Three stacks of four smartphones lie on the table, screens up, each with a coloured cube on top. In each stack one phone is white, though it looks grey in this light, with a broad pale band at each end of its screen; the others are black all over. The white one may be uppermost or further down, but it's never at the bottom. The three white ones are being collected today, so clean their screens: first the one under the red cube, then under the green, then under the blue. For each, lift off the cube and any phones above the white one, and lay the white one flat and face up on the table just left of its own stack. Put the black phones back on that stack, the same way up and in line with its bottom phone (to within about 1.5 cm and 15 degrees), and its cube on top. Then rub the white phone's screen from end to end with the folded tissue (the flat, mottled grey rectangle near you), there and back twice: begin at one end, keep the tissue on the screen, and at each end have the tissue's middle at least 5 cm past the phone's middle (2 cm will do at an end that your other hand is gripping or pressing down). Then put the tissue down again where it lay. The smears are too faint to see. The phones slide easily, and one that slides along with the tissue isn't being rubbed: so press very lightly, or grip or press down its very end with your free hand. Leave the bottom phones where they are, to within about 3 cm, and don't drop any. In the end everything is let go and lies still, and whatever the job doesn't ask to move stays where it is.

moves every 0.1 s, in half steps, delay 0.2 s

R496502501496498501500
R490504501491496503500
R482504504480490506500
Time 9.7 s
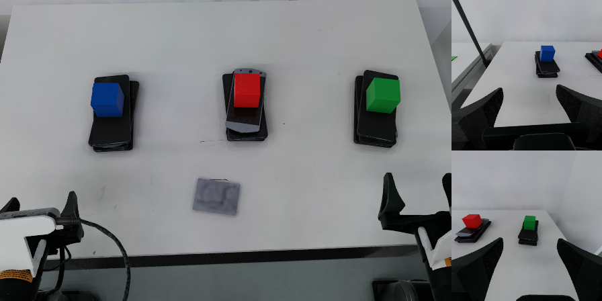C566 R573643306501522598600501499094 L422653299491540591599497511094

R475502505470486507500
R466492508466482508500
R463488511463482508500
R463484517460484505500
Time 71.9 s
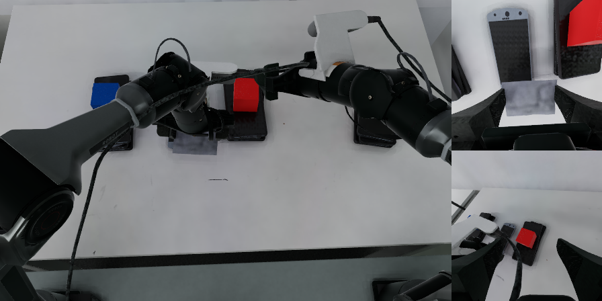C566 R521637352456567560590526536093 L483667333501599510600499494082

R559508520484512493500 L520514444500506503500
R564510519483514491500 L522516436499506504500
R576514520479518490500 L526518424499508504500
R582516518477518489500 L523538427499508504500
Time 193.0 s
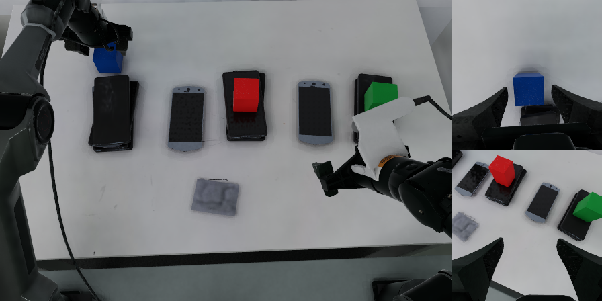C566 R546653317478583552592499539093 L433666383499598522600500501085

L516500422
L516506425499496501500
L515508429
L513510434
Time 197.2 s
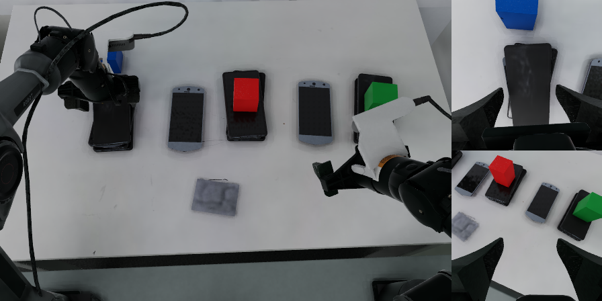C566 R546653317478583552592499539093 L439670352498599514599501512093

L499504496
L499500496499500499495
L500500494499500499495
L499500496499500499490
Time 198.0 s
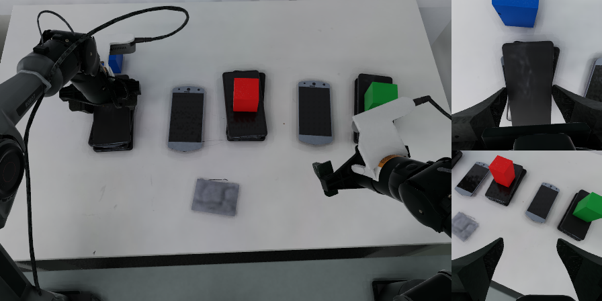C566 R546653317478583552592499539093 L439671352498599513599501511079

L501496501501498499490
L501496501500500500490
L501496501500500500495
L501496501500500500495
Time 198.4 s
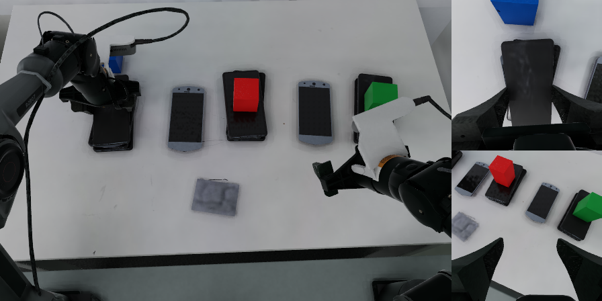C566 R546653317478583552592499539093 L439672352497599513599501511073

L500498500500498500495
L500498500500498500505
hold
hold
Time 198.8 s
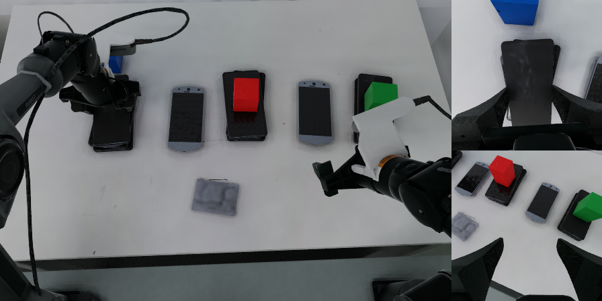C566 R546653317478583552592499539093 L439672352497599513599501511073

L500476500
L500456500
L507436476501502499500
L513424453
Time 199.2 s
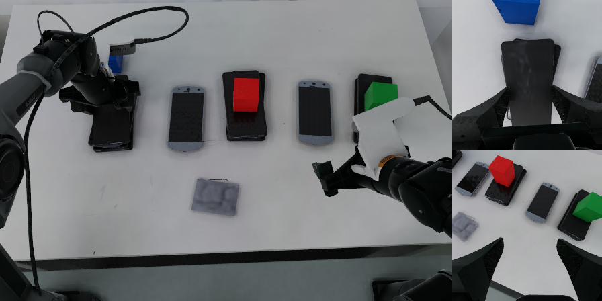C566 R546653317478583552592499539093 L439671351497599512599501512073

L517446432503504500500
L523476415
L522498417
L519506420
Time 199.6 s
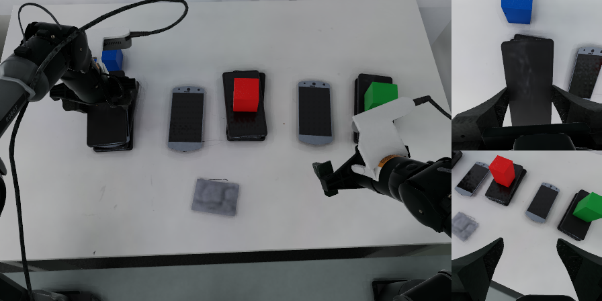C566 R546653317478583552592499539093 L440660346498599514599500511073

L519506422501504501500
L519506431
L519508431
L519510428503504500500
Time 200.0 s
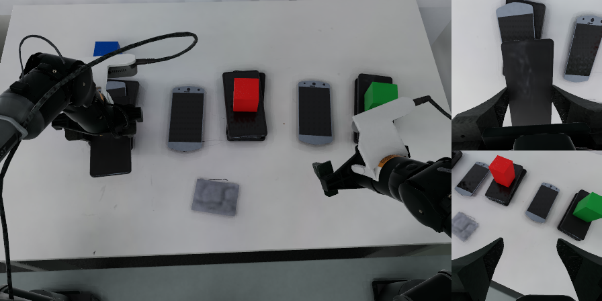C566 R546653317478583552592499539093 L444659329499599512599500511073

L517510429
L516530434
L515548441500504503500
L513554451
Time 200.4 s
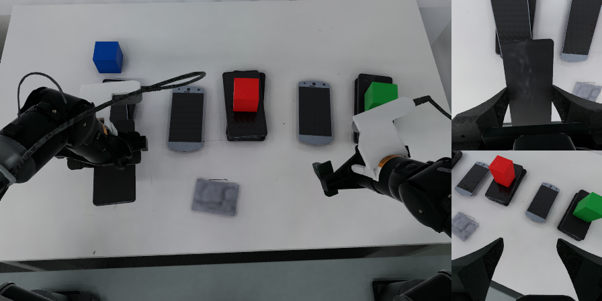C566 R546653317478583552592499539093 L448659317500599513600499510073

L507558470
L504558487
L501556499503506503500
L500552500500506503500
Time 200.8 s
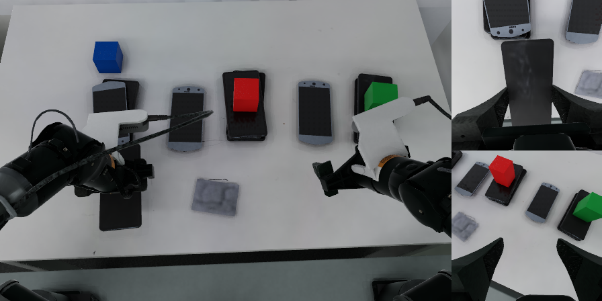C566 R546653317478583552592499539093 L450665308500599513600499509073

L499550499499506504500
L499544499497504506500
L499542496497504506500
L497536497497504506500
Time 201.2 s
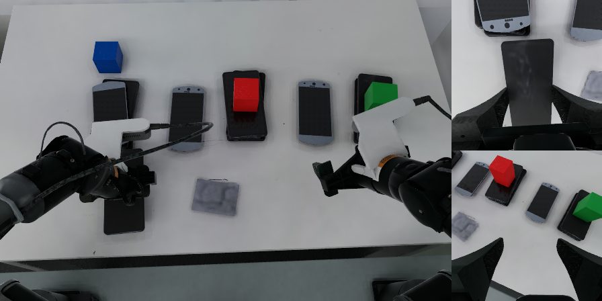C566 R546653317478583552592499539093 L450671308501599515600498509073

L497536497496504504500
L497536497496504504500
L497536497496504504500
L496530499496504504500
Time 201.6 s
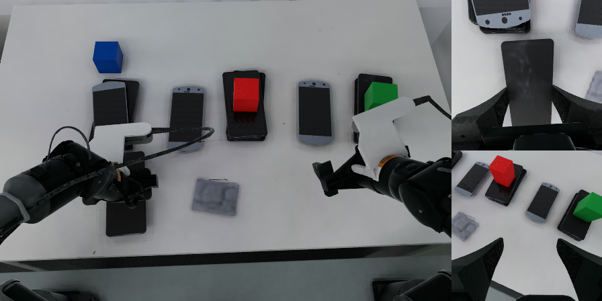C566 R546653317478583552592499539093 L450673308501599516600498509073

L497526497496504504500
L497522497496504504500
L497522497496504504500
L496522496496504504500
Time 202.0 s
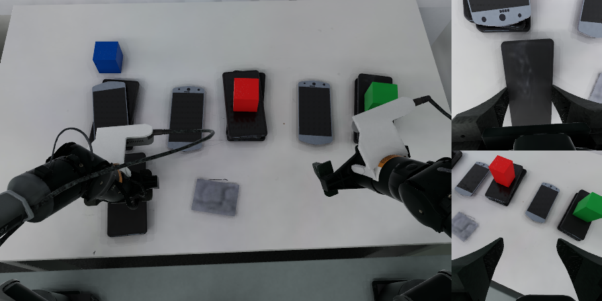C566 R546653317478583552592499539093 L450675308501599516600498509073

L496522496496504504500
L497516497497504506500
L497510500
L497504500
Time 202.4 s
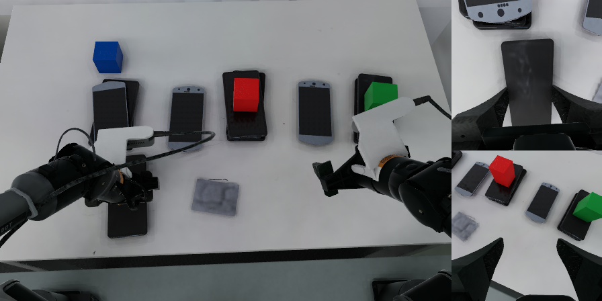C566 R546653317478583552592499539093 L450677308500599515600498509073

hold
hold
hold
L500500500500500500514
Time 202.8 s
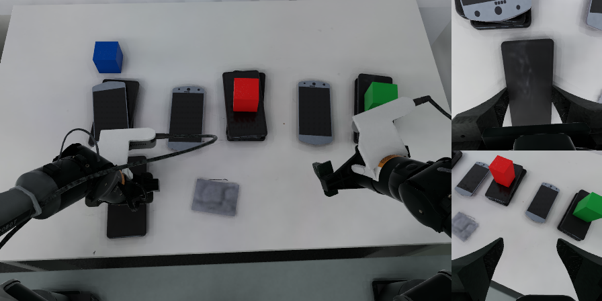C566 R546653317478583552592499539093 L450678308499599514600500507073

L500500500500500500514
L501500499500500500509
hold
hold
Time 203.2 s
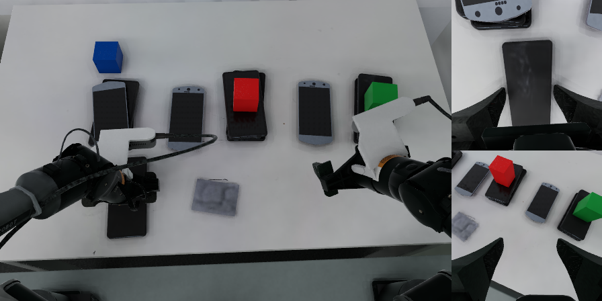C566 R546653317478583552592499539093 L450678308499599514600500507086

hold
L497480506
L496458513
L488450540501500499508
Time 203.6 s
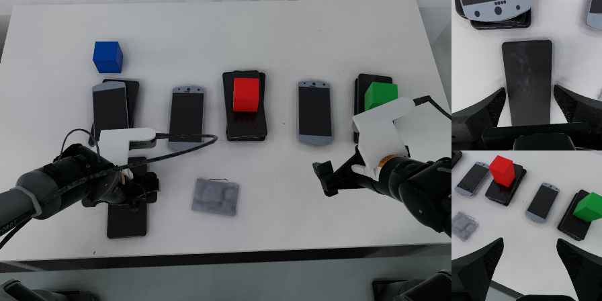C566 R546653317478583552592499539093 L450678308499599514600500507086

L481452561503500500508
L478458572
L478464575501498501500
L478470575
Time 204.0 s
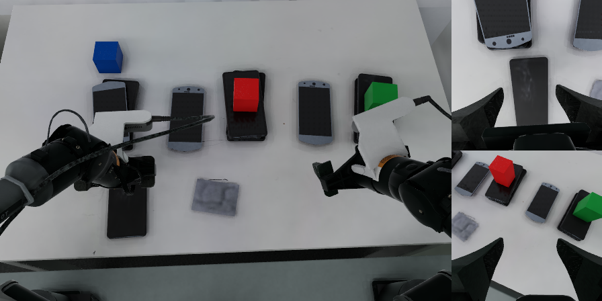C566 R546653317478583552592499539093 L448671315499599517600500506093

L477470576500498500500
L483478551
L484476552
L483470559501498499500
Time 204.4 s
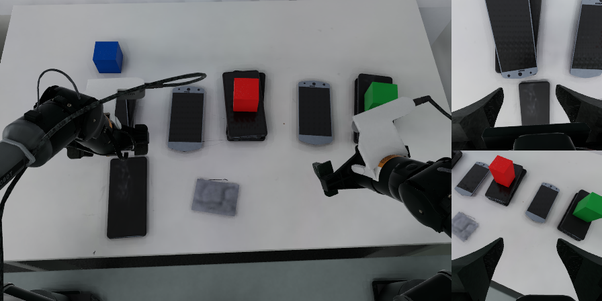C566 R546653317478583552592499539093 L445666328497598518600501507093

L484466566
L486470554
L487478544503500497500
L490482538
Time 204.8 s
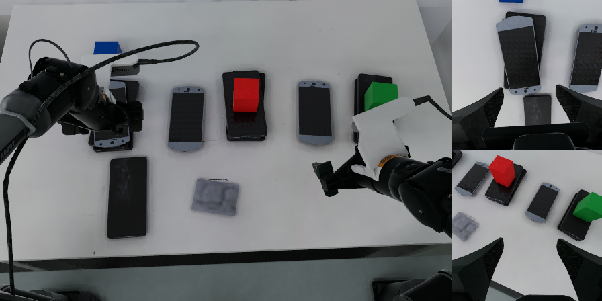C566 R546653317478583552592499539093 L443664336497598518600502507093

L491484537
L493482532
L493482527503498497500
L494482523
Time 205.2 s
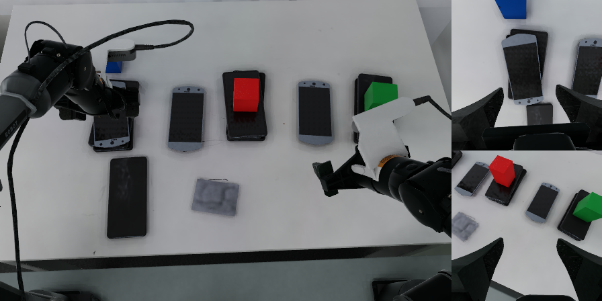C566 R546653317479583552592499539093 L440663344497598518600502507093

L496482521
L496480521
L497480520
L497480517506498497500
